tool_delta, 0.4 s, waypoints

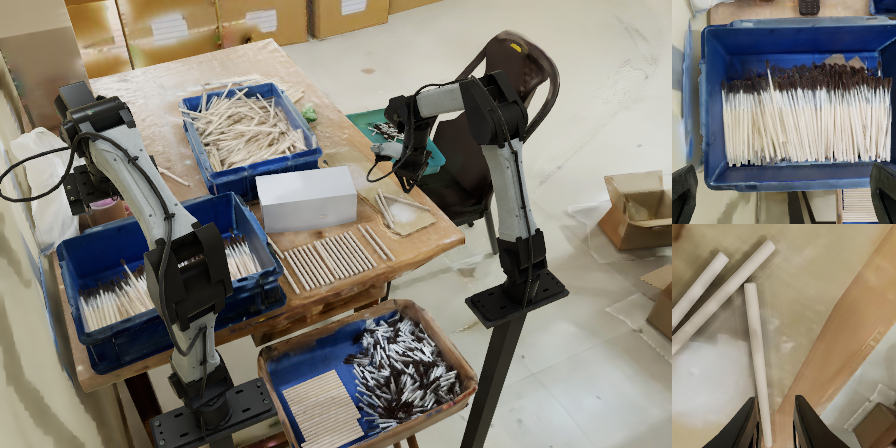R 182 928 1180, -3 100 6, 48 -4 88, 21. L -371 637 775, -21 88 43, 90 0 43, 98. Camera 981, 0 67 74, 100 0 0

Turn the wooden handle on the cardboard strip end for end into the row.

R500497508501498499499
